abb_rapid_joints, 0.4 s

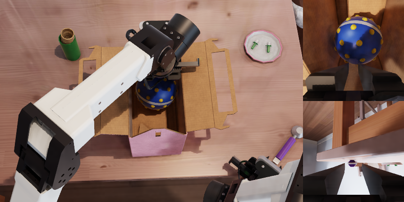R joints 60 101 21 -34 58 116, 180 -276 16, 63 -59 -51, 69 72 1, 34. L joints -44 126 116 -61 -13 -40, 395 -10 122, 35 -3 -94, 2 100 -3, 18. Camera -2 29 885, 39 -2 -92, -4 -100 0
T_ROB_R: MoveAbsJ [59.6,100.9,21.2,-33.8,57.8,116.3], vmax, fine, tool0;
T_ROB_R: g_MoveTo 33.7;
T_ROB_L: MoveAbsJ [-43.7,126.5,115.7,-61.4,-13.4,-39.9], vmax, fine, tool0;
T_ROB_L: g_MoveTo 17.9;

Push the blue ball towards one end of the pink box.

T_ROB_R: MoveAbsJ [59.2,100.8,21.0,-35.2,60.6,116.8], vmax, fine, tool0;
T_ROB_R: g_MoveTo 34.7;
T_ROB_L: MoveAbsJ [-42.5,129.1,116.5,-63.6,-13.8,-39.4], vmax, fine, tool0;
T_ROB_L: g_MoveTo 18.3;
